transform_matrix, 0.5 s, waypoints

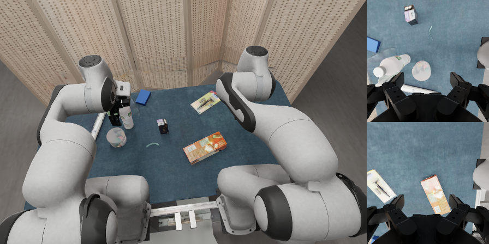R 329 -257 300, -1 2 -100, -100 2 1, 85. L 335 254 308, 3 -1 -100, -100 -1 -3, 85. Camera -195 9 1095, 52 -3 -86, -8 -100 -1
right matrix: -0.019 -1.000 -0.007 0.329 -1.000 0.019 0.017 -0.257 -0.017 0.007 -1.000 0.300; gripper: 0.085
left matrix: 0.009 -0.999 0.032 0.335 -1.000 -0.009 -0.009 0.254 0.009 -0.032 -0.999 0.308; gripper: 0.085

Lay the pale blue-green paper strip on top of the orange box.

left matrix: 0.009 -0.999 0.032 0.335 -1.000 -0.009 -0.009 0.220 0.009 -0.032 -0.999 0.262; gripper: 0.045
